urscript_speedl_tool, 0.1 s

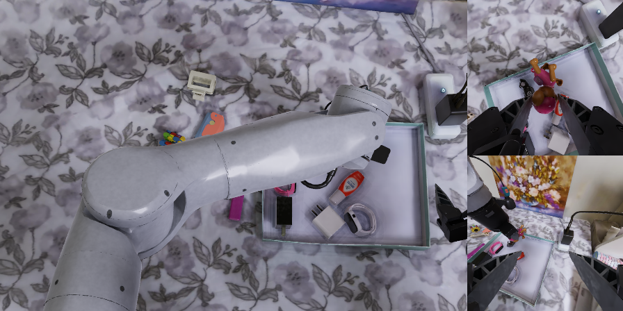R 347 885 254, -20 56 80, 97 -2 26, 78. L 186 1003 348, 10 97 24, 92 0 -40, 41. Camera 1091, 0 95 32, 100 0 0

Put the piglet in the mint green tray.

speedl(in_tool([0.000, 0.000, 0.000, 0.00, 0.00, 0.00]), a=5) # right
rq_move(0) # right
speedl(in_tool([0.040, 0.135, 0.004, -0.12, 0.05, 0.19]), a=5) # left
rq_move(255) # left
